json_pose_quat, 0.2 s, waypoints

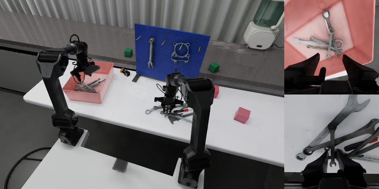R 310 -132 25, -6 -2 -100, 12 -99 1, 25. L 331 410 115, 0 14 -99, -93 36 5, 70. Camera -303 -180 765, 66 22 -72, 32 -95 0
{"right": {"position": [0.310, -0.132, 0.025], "rotation": [0.008, 0.998, 0.060, -0.030], "gripper": 0.025}, "left": {"position": [0.331, 0.410, 0.115], "rotation": [0.040, -0.561, 0.825, 0.057], "gripper": 0.070}}

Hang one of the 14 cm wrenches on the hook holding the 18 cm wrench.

{"right": {"position": [0.310, -0.132, 0.035], "rotation": [0.007, 0.998, 0.060, -0.026], "gripper": 0.000}, "left": {"rotation": [0.036, -0.563, 0.824, 0.059]}}
